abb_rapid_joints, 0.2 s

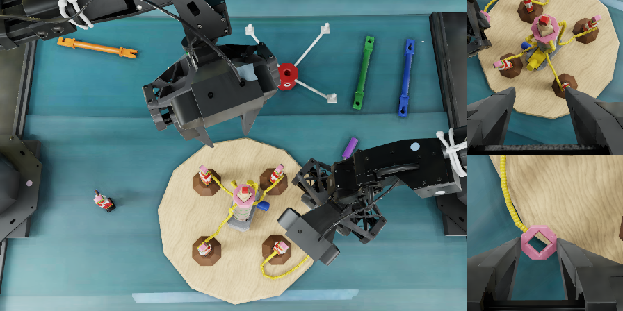R joints 6 1 37 11 45 -49, -58 -150 52, -13 9 -99, 68 73 -2, 29. L joints 15 12 -18 -31 91 81, 11 16 282, -48 -20 -86, -36 93 -2, 41. Camera -160 12 775, 28 -1 -96, 0 -100 1
T_ROB_R: MoveAbsJ [6.0,1.3,37.4,11.0,45.3,-48.8], vmax, fine, tool0;
T_ROB_R: g_MoveTo 29.3;
T_ROB_L: MoveAbsJ [14.8,12.5,-18.5,-30.9,90.7,80.7], vmax, fine, tool0;
T_ROB_L: g_MoveTo 41.5;

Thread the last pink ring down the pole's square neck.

T_ROB_R: MoveAbsJ [11.3,-2.7,34.7,10.0,50.2,-46.0], vmax, fine, tool0;
T_ROB_R: g_MoveTo 19.4;
T_ROB_L: MoveAbsJ [17.6,9.4,-10.8,-35.9,84.8,80.4], vmax, fine, tool0;
T_ROB_L: g_MoveTo 42.3;
